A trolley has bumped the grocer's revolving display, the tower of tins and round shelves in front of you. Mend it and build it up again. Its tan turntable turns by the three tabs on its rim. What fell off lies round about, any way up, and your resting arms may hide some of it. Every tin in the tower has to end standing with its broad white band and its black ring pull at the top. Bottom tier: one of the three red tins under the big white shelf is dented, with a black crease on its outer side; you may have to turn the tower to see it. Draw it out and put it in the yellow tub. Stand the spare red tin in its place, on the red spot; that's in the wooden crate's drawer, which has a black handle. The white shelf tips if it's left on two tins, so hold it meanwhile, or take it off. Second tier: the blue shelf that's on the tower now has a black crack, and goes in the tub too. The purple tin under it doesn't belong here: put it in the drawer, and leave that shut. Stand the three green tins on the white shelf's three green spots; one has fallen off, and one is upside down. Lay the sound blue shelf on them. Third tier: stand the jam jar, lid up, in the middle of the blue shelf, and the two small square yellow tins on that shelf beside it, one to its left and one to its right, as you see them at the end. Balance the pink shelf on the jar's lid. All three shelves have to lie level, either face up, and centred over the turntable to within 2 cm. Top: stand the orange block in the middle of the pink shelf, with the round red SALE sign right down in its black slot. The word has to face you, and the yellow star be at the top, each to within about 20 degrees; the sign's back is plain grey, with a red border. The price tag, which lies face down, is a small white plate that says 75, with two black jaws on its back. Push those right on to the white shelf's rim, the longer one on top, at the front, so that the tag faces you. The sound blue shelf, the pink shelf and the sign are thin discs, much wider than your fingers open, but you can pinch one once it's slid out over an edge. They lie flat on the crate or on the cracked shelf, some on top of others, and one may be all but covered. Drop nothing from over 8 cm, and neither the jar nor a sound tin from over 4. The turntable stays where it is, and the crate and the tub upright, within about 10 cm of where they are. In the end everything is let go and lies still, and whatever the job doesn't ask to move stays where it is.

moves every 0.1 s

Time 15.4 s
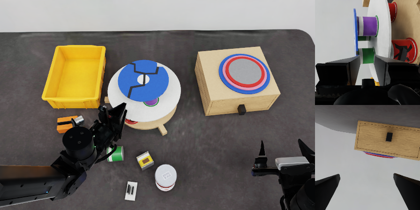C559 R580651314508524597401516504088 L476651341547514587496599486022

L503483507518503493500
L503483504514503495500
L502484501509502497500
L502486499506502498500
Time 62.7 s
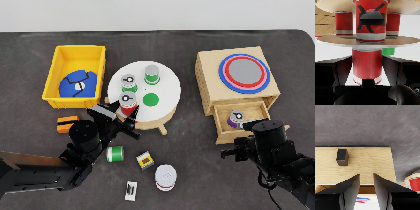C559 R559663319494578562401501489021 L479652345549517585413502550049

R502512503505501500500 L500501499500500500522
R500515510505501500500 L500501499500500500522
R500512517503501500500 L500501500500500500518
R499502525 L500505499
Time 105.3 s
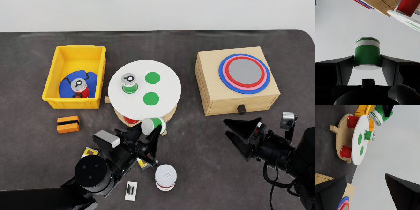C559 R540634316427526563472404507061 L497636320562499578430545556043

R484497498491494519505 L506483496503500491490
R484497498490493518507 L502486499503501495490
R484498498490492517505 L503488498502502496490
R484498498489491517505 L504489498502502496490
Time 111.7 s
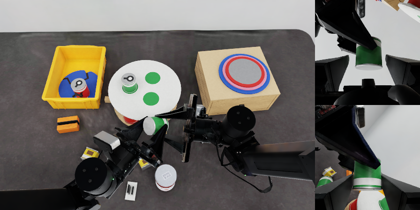C559 R497634318401496511511432573043 L499632319562491578434549558063

hold
hold
L490503489
L481504477
L486501483
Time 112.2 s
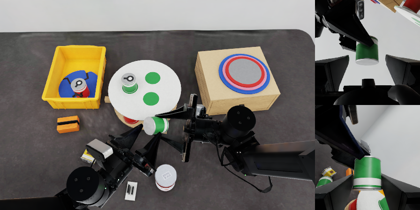C559 R497634318401496511511432572043 L494633314562492578434549557063

R500501508506505497490 L487503489494500500500
R499503515511510494490 L483509488488501500500
R498505521514513491490 L483516492481501501500
R498506521514513489490 L487521497478500502500
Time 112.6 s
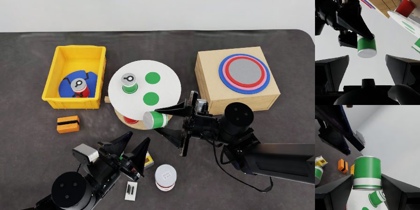C559 R497634323402501522513422561043 L488635311562503579435557549063

R499506520514512487490 L491521500477500502506
R499507519514511486490 L492518501477499500506
R499507519514510485490 L493515502477498499505
R499507519513510485490 L493514502477497499500
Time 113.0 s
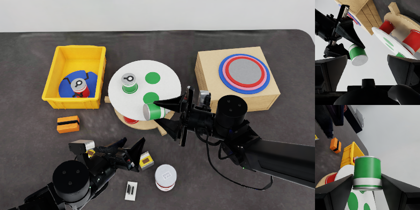C559 R496636330407512535506411545043 L484641312560526576433568529070

R499506518513509484490 L493513501478496498500
R499506517513508483490 L492512501478495498500
R500506517513506482490 L492511501478494497500
R500506517512506482490 L492510501479493497500
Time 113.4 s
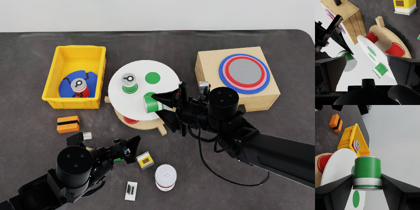C559 R496637337414523546491405530043 L481646312555545570433574504070

R500506516512505481490 L493510501479493497500
R500506516512504480490 L493510502480492497505
R500507516511504480490 L493509502480491497506
R500508515510503480490 L493508501480491497500
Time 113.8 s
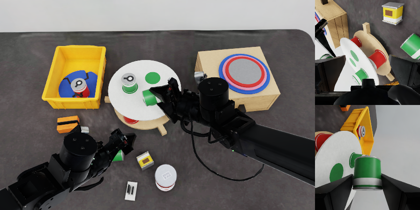C559 R496637343423534554470406517043 L478651313549562561436574477076

R500509514509502479490 L493508501481490497500
R501508515510502479490 L493508501481490497500
R501508514509501478490 L493508502481489497500
R501508514509500478490 L494507502482488497500
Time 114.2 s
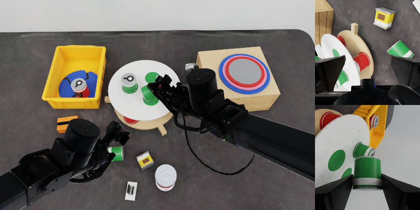C559 R495639348434545560448415506043 L475655314544574550443566451076

R501507514508499478490 L494507501482488497500
R501507514508499478490 L493507501482488498500
R502507513507499478490 L493507501482487498500
R502508513507499477490 L494507501483487498500
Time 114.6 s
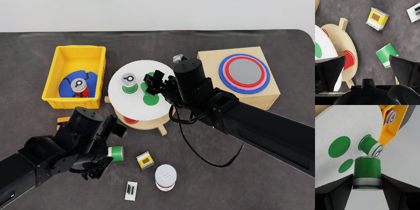C559 R495640353445554563428431497043 L472659314538584538454553429076

R502508513506498477490 L494507501483486498500
R502508513506497477490 L494507502483486498500
R502507514506497477490 L493507501483486498500
R502507514505497477490 L493507500483486499500
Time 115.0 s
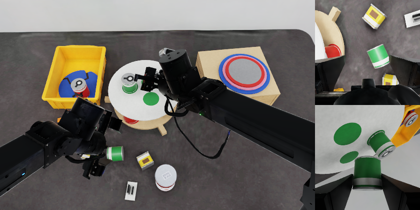C559 R494641359458562566413452489043 L470662315534590525469536412076

R503508514504496477490 L493507500483486499500
R503508515504496477490 L493507501483485499500
R503509517504495477490 L493507500483485500500
R502509519503495477490 L494507500484485500500
